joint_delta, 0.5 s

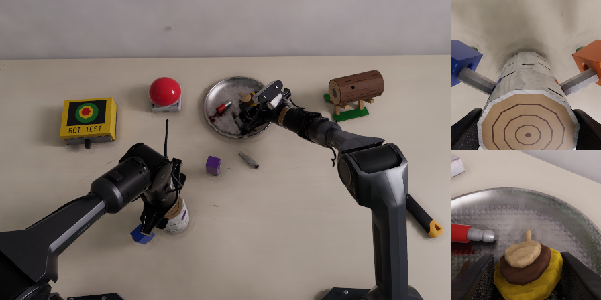R joints 5 140 -85 -58 -32 38, 551 -74 26, 64 61 -47, 69 -73 -1, 50. L joints -37 95 -61 -3 62 -105, 227 128 115, -1 0 -100, 94 -35 -1, 70. Camera 1 1 876, 43 0 -90, -2 -100 0

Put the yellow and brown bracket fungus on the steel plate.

R498508491508507493521 L501500504501490504480
